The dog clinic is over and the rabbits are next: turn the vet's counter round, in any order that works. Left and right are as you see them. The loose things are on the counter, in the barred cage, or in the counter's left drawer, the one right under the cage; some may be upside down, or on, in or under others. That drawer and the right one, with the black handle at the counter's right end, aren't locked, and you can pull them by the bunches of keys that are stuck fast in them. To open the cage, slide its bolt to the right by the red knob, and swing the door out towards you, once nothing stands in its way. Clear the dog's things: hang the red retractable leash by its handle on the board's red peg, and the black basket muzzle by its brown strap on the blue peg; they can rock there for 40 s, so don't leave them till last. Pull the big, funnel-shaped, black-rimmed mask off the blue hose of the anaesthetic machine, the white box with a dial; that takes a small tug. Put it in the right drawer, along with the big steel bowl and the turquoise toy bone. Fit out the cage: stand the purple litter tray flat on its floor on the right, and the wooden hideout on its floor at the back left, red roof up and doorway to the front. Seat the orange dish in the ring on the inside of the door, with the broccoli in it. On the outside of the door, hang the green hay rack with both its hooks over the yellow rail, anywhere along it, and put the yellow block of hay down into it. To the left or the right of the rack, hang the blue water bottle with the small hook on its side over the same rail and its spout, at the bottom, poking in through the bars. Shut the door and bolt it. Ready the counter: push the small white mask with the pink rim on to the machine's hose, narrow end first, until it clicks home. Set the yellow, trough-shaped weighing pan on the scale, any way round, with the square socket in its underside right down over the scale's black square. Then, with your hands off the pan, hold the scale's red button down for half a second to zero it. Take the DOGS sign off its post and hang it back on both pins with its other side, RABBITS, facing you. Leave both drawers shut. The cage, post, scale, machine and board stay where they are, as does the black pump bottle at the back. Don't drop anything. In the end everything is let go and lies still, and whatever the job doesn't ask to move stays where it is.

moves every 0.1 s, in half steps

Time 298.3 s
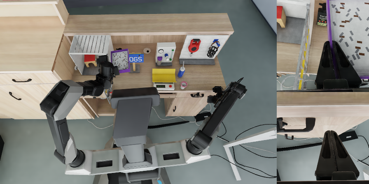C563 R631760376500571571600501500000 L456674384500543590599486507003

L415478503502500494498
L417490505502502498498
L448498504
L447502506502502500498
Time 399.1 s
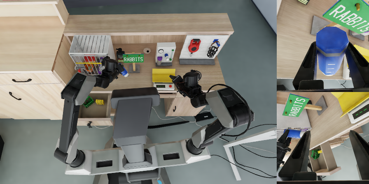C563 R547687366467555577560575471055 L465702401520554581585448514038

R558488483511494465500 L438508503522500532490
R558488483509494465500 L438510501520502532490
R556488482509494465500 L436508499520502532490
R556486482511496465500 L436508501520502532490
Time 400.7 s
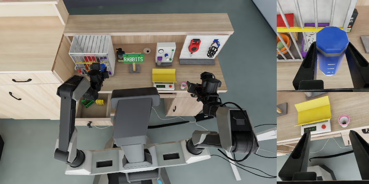C563 R572683358491555583596528492055 L437704402502527596600499498038

R516498495503500492500 L486506501504500506490
R508498497 L492506499
R504500498 L496504500
hold
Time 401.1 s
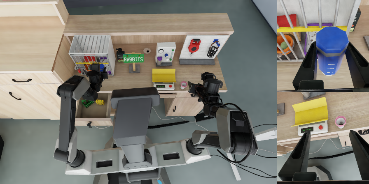C563 R574682357492555583596525492055 L436704402501527596600500499038

hold
hold
L499502508502502500490
L499500516
L498498520504500500490
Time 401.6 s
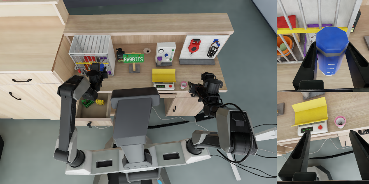C563 R574682357492555583596525492055 L436705403502526597600501498038

L500496522
L500498522504502500490
L498498522
L496498520
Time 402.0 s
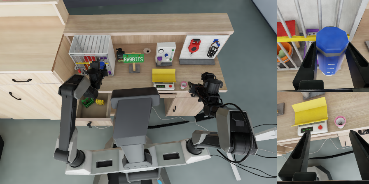C563 R574682357492555583596525492055 L436704407503524597600501497038

L500498520504500500490
L501496514
L500500506
L500504502
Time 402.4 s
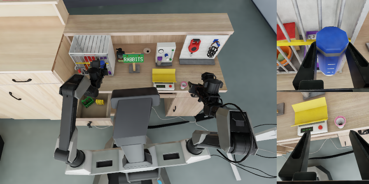C563 R574682357492555583596525492055 L436704409503522597600501497038

L500512502
L500516502
L500516502
L500510502
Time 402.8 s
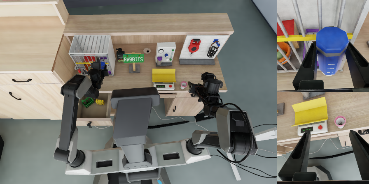C563 R574682357492555583596525492055 L436708409503522597600501497038

L500508502
L500510502
L500510502
L500504502
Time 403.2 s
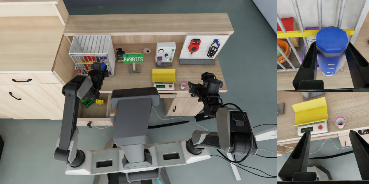C563 R574682357492555583596525492055 L436710409503522597600501497038

hold
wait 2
L500500502500500500514
L500500502500500500513
L500500502498500500510
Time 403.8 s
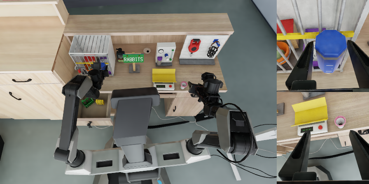C563 R574682357492555583596525492055 L436709410503521598600501497049

L498504500
hold
L500504498
L500498470492500499500
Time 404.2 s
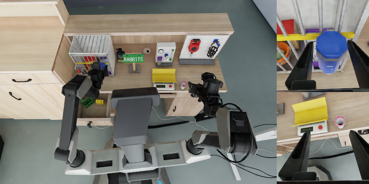C563 R574682357492555583596525492055 L436709409503522597600501497049

L499492444486500501500
L494494427484498499500
L490502423482494499500
L495506443486494499500
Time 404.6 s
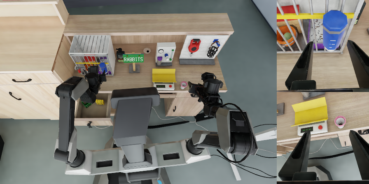C563 R574682357492555583596525492055 L433708397500532595600500500049

L490524455488488499540
L480542454488482497540
L478552450488480497534
L476560450486478497515
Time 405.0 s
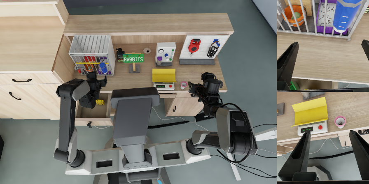C563 R574682357492555583596525492055 L428715388488539591599498513095

L478560452486478497505
L476560454488480497500
L476560454488480497500
L474562452486478497500
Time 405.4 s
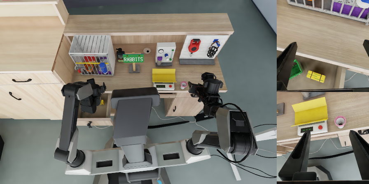C563 R574682357492555583596525492055 L423727379476546585596497529097

L476560452488478497500
L476560454488478497500
L476562452486478497500
L476560454488478497500
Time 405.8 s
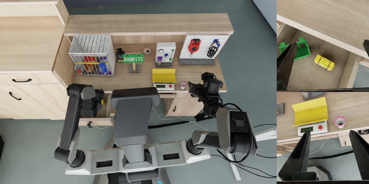C563 R574682357492555583596525492055 L417738371464553577589496545097

L474560452488478497500
L474558452486478497500
L477552458486482499500
L484536471492488499500
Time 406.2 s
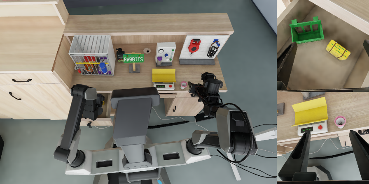C563 R574682357492555583596525492055 L413748363456559567582497557097

L486530475494488500500
L486526477494488500500
L489524481494490500500
L491520485496492500500
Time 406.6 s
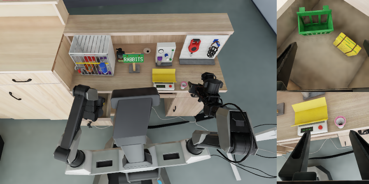C563 R574682357492555583596525492055 L411753359452562562578498562097

L493516487496494500500
L493514489496494500500
L491512491
L491512489498494500500
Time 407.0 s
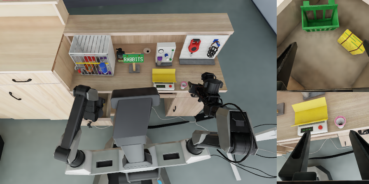C563 R574682357492555583596525492055 L410756357450564559576499565097

L491514489498494500500
L495508494
L496504496
hold
